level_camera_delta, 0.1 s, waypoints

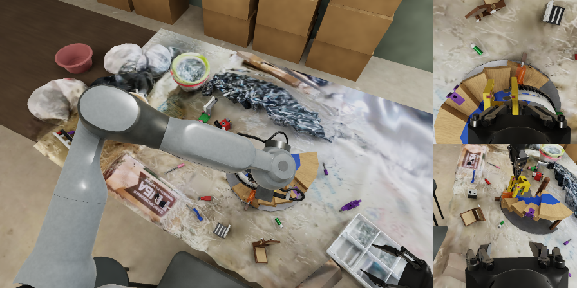R 385 701 96, -47 70 53, 55 -24 80, 69. L 146 784 337, 8 96 25, -96 1 26, 11. Camera 949, 0 85 53, 100 0 0

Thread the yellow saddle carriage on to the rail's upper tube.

R500500500500500501501 L490505506500509500497
